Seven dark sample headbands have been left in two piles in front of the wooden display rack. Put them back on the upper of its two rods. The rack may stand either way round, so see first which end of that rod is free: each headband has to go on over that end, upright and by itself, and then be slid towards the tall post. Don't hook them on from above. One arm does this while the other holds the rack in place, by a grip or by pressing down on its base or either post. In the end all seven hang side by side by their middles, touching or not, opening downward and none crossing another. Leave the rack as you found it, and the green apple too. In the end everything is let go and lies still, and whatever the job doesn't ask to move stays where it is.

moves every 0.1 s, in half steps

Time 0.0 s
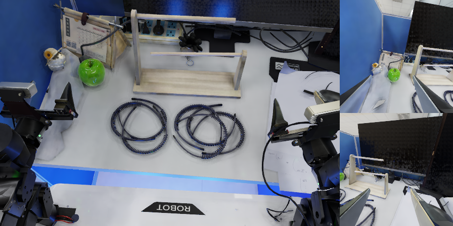C558 R573625339482490598598492517087 L435626350514498599598488486087

R487504501490496507495 L508498509496506504500
R473506503479494513495 L516496518490510509500
R457510503465492521490 L528484528488518516500
R447512504455492527492 L532476536488522519500
R437518505443494529487 L540474542486528520492
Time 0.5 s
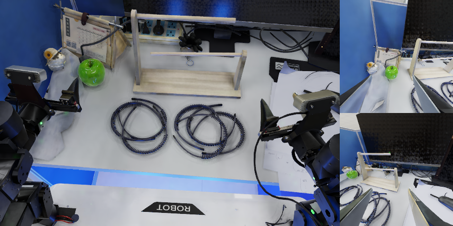C558 R562627339473512596596510526075 L440627356524513596597494477086

R430520506436496528490 L543474545485532522492
R426522504434498522485 L547476549483536520492
R425522503432500518490 L551482551480538520500
R423522501434504511485 L552484552479540519494
R423522501436504506490 L555482553479542519495
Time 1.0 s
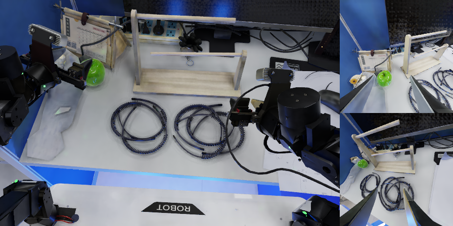C558 R543632340466556576593533516053 L450622369545533583588501452074

R425522500439506498485 L558482553479546516493
R425522500441506491490 L558482553479548513495
R424522499447508483485 L557484551480548507493
R427524496450508477490 L557484548480548505495
R431522495456508472485 L556484544483546502494
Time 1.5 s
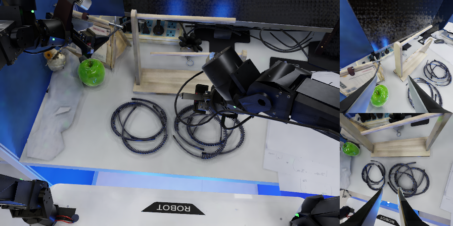C558 R523637341477586546597526499030 L463618384566549556566497425064

R435520496462508467490 L553484541485544498500
R444516497471506464488 L545484532488536495495
R453514496478506463492 L538486525489530494500
R472508496486504472493 L529486512492522494500
R485506495491504478500 L521490505495518494500
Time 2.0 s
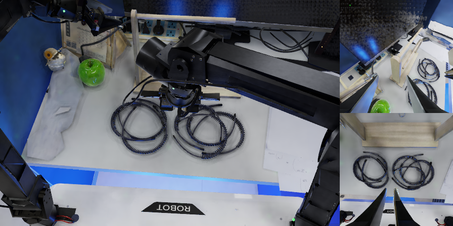C558 R509641341499596527600503494015 L471616393578552536548488413059

R500500497496504487500 L513490496496512496500
R506498497500502494500 L507492493499506496500
R510496499 L505492490
R508494500 L505490493
R507492502 L505488493
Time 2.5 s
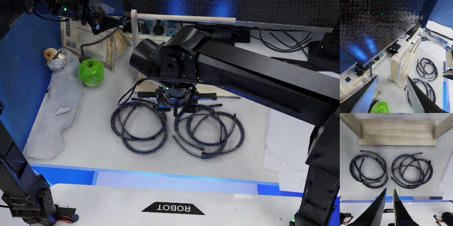C558 R508642341503597526600499493014 L471616394579552533546487412059

R506492500 L505488493
R506494500 L503490495
R503496500 L502494496
hold
hold
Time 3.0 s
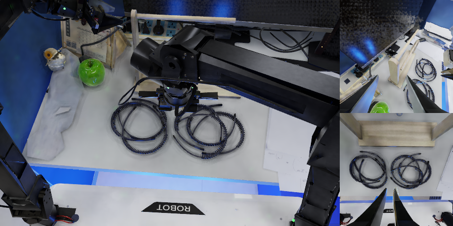C558 R509641341503596527600499493014 L472615393580550533545487412059

hold
hold
R489506497499488496500 L518510508
R481510493496476493500 L536520516
R460524485492452485500 L547530522
R447534480487434479500 L544538528
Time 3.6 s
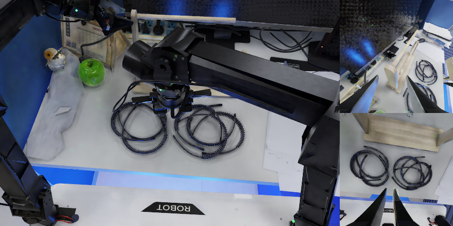C558 R504643340504597526599493511014 L479618394581549531543487411059

R429542472484416476500 L534534526
R422544467480404475500 L527526521
R420546467480398475500 L512518516
R421546466480396475500 L502510511
R431542468481406479500 L497508508498498504465
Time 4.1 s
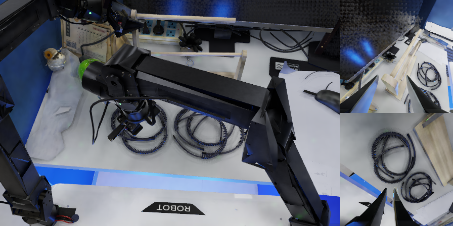C558 R485652335506598517564484575014 L484621397581549532543487411053

R439538468481414482500 L497508508498498504465
R455530476484430485500 L495510507498498504478
R463526480487442488500 L497508503500498503491
R477520483489460491500 L497508503500498503491
R487516485492474494500 L498508504500498503491
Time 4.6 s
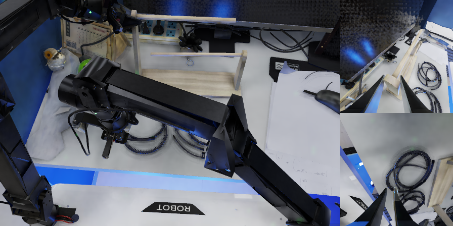C558 R475658331508599512523487596014 L484621397581550532543486411033

R495510488493486495500 L497506503
R498508491493494498500 L497506503
R500508492494498500500 L497506503
R500508494 L497506503
R499504496 L499504501
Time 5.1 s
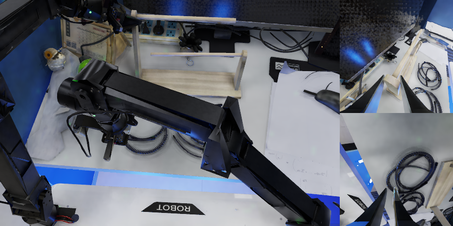C558 R475659330510599510520488597014 L484621397581550532543487411033

R496500496 L499504501
L499504501
L499504501
L499504501
L499504501
L499504501
L499504501
L499504501
hold
R505514509501498499500
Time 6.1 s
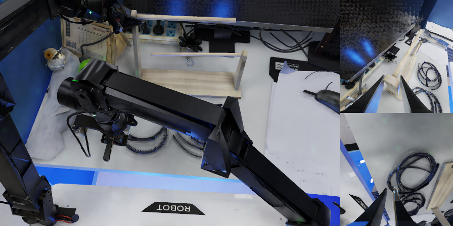C558 R474659330509599509519489598014 L484621397581550532544487411033

R508530517
R508546527501500499500
R508552530503500497500
R506548522
R502544514
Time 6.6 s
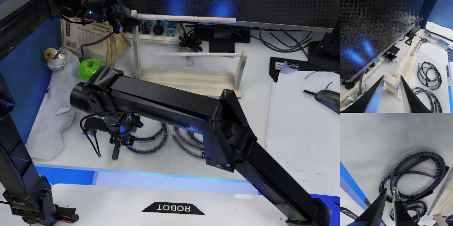C558 R477669334511599509519489598014 L484621397581550532544487411033

R498528507
R498512507
R500504506
hold
R500500503503500500485
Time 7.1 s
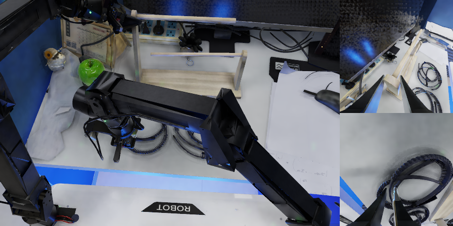C558 R477673335510599509518489598009 L484621397581550532544487411033

R500500503503500500485
R500498503501500499496
hold
R501482499
R504472496
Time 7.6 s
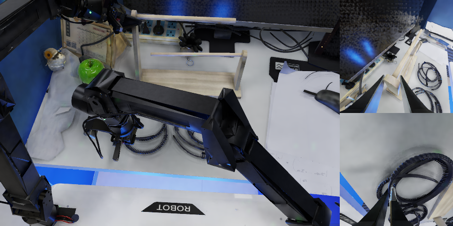C558 R477670335510599510519488598003 L484621397581550532544487411033

R506450486
R510440475
R512432468
R513432467
R511450474
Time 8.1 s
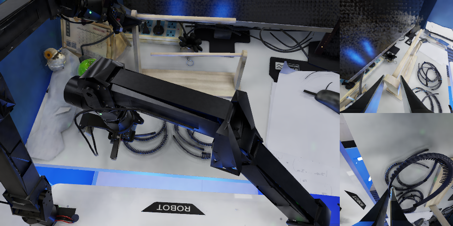C558 R479657330510599510518488598003 L484621397581550532544487411033

R508466482
R505484490
R503492495
R500496497
hold
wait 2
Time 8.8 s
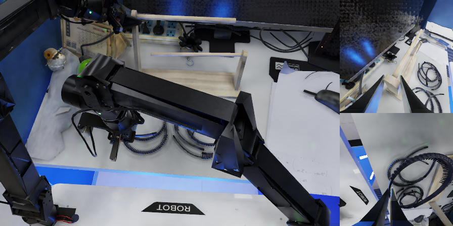C558 R479654328511599510518488598003 L484621397581550532544487411033

hold
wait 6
R514494504497506508497
R525486507492514518497
R537474515487524533497
R546472521486530542497
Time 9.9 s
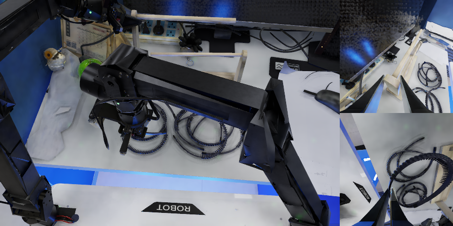C558 R487650329500600505529496596003 L484621397581550532544487411033

R553468523486532550497
R554464524487534557497
R561456526491534565497
R566452529495534569497
R573444534504530574497
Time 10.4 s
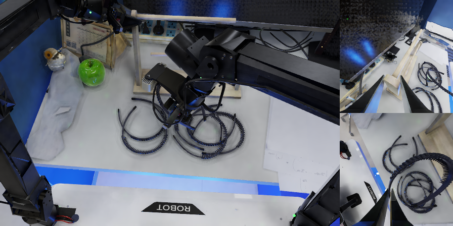C558 R506640335457590504552521583003 L484621397581550532544487411033

R579440537511528579497
R583436539521522575497
R584432540529518571497
R584434537538512563497
R584434534542506556497
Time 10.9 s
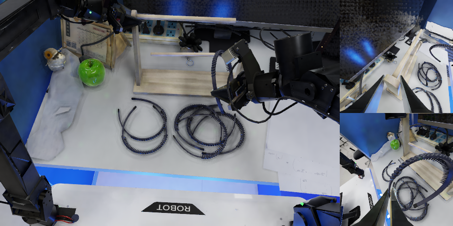C558 R530626343421553532555535576003 L484621397581550532544487411033

R584434540548500545497
R587432543555498537497
R576440564554496527497
R564446580548494521497
R541462600538494512497
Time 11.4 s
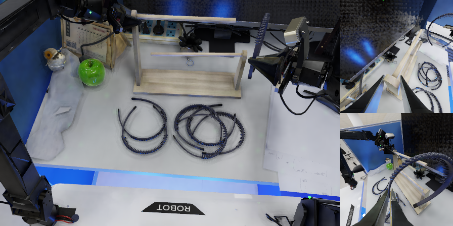C558 R549614359414519547550520584003 L484621397581550532544487411033

R526468611529494509497
R511478600521494505497
R508484584517496504497
R504488555513496502497
R501494537508496500497
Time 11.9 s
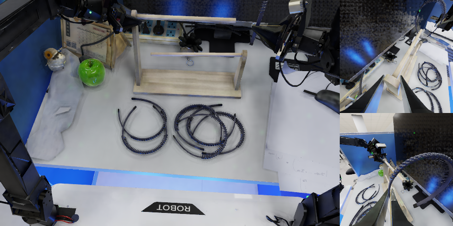C558 R552611379413511548549511586003 L484621397581550532544487411033

R499498517
R498500507
hold
hold
hold
hold
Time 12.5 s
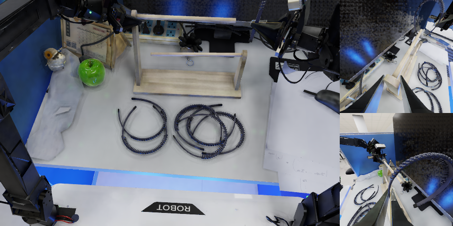C558 R552610380413510548548510587003 L484621397581550532544487411033

hold
hold
hold
hold
hold
R482508498500496500497
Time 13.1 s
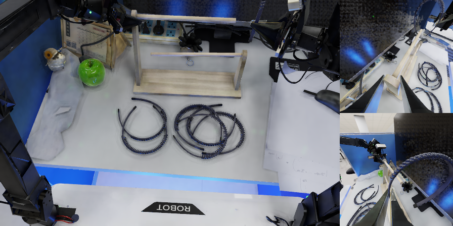C558 R551610380412510547547510588003 L484621397581550532544487411033

R461514495500492500497
R448534490500492500497
R448552487
R454560488
R457558488
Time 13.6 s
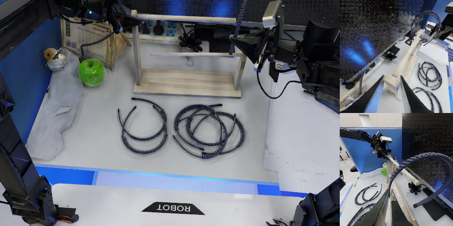C558 R539620377410510542542509590003 L484621397581550532544487411033

R455552492503500500497
R449550492504498499497
R436540498509496498497
R425534503511494498497
R408520508510496496497
